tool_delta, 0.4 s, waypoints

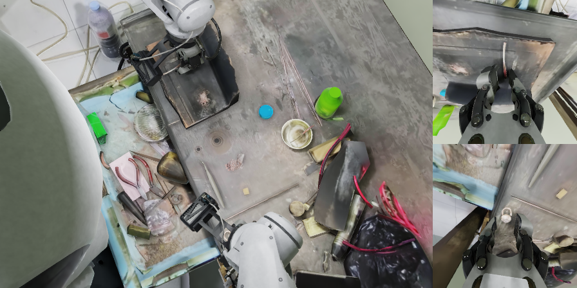R 36 927 81, -16 98 14, 68 1 74, 39. L -71 907 480, -7 100 2, -53 -5 85, 19. Camera 941, 0 95 30, 100 0 0

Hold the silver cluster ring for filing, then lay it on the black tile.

R500502501500500500461 L499502500501500499481
